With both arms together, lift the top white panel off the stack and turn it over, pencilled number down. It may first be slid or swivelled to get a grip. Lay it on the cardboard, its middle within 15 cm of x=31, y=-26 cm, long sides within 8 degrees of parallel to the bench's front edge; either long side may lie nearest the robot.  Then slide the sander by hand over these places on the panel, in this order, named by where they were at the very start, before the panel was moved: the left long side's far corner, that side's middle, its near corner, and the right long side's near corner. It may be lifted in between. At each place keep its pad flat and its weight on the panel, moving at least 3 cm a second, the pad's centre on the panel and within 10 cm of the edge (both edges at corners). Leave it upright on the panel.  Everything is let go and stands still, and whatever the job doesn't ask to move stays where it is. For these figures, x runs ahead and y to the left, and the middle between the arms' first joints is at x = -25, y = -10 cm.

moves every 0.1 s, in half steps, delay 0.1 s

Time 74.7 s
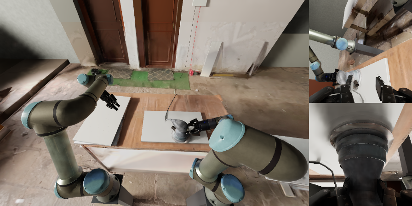C546 R553705373414551508491500400050 L427673400574541447453588502043

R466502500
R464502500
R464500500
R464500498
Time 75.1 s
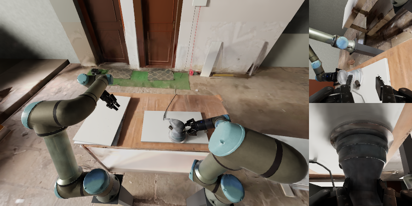C546 R547705373414551508491500400050 L427673400574541447453588502043

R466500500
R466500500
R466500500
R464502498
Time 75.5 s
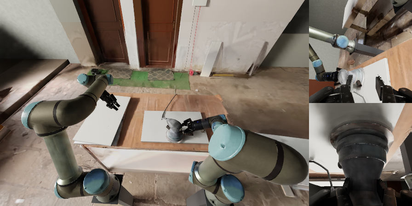C546 R542705373414551508491501400050 L427673400574541447453588502043

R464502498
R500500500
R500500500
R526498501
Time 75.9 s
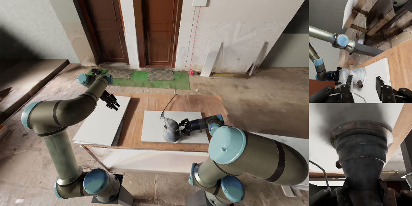C546 R539705373414551508491500400050 L427673400574541447453588502043

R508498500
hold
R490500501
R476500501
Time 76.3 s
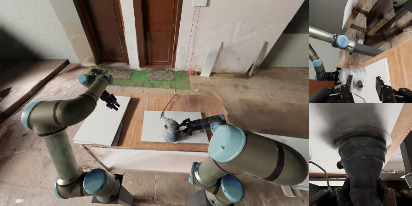C546 R541705373414551508491500400050 L427673400574541447453588502043

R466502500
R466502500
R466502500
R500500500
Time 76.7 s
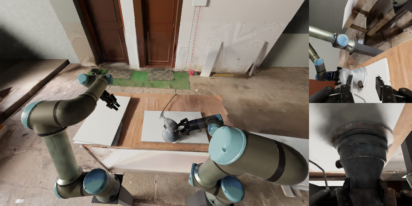C546 R537705373414551508491500400050 L427673400574541447453588502043

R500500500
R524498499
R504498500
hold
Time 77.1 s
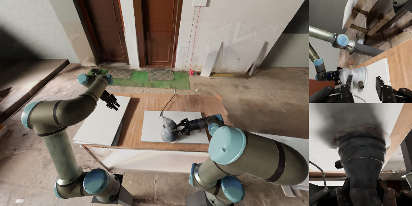C546 R537705373414551508491500400050 L427673400574541447453588502043

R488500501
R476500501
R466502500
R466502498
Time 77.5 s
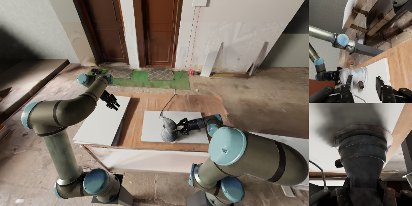C546 R535704373414551508491500400050 L427673400574541447453588502043

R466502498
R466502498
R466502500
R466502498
